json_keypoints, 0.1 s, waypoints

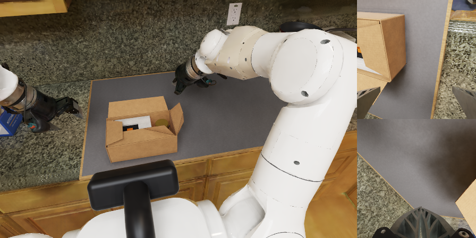R 586 -149 241, 61 33 -72, -75 53 -39, 0. L 451 208 231, 32 -31 -90, -3 94 -34, 84. Camera -118 -31 735, 71 -14 -69, -19 -98 0
{"right": {"points": [513.5, -188.7, 328.1, 593.8, -154.1, 245.3, 578.7, -143.5, 237.6]}, "left": {"points": [412.5, 245.6, 338.6, 449.0, 256.8, 213.5, 452.1, 159.1, 248.8]}}

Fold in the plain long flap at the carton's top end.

{"right": {"points": [517.0, -152.5, 324.1, 600.5, -120.1, 243.6, 587.8, -105.3, 239.0]}, "left": {"points": [412.4, 246.1, 338.2, 448.6, 257.2, 213.1, 452.1, 159.8, 248.4]}}
